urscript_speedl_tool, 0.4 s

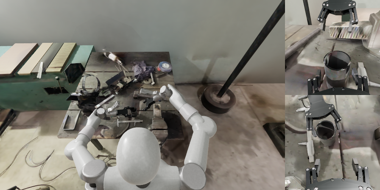R -1 958 641, -64 77 5, 9 0 100, 69. L -112 1024 624, 95 22 21, 22 0 -98, 69. Camera 1081, -1 79 62, 100 2 0

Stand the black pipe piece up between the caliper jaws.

speedl(in_tool([-0.001, 0.000, 0.000, 0.00, 0.00, 0.00]), a=5) # right
rq_move(0) # right
speedl(in_tool([-0.004, 0.000, 0.021, 0.00, 0.00, 0.00]), a=5) # left
rq_move(0) # left
